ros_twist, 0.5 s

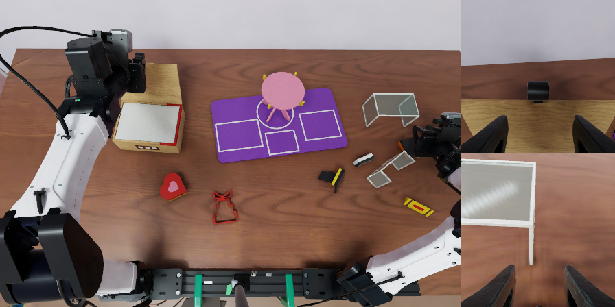R 418 -538 65, 87 -2 -49, 0 -100 3, 34. L 501 266 251, 85 -7 -52, -8 -100 -1, 45. Camera 67 36 793, 35 -1 -94, 0 -100 1

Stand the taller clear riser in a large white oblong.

right_twist: {linear: {x: -0.002, y: -0.001, z: 0.000}, angular: {x: -0.02, y: -0.01, z: 0.00}}
right_gripper: {position: 0.034}
left_twist: {linear: {x: 0.000, y: 0.000, z: 0.000}, angular: {x: 0.00, y: 0.00, z: 0.00}}
left_gripper: {position: 0.046}
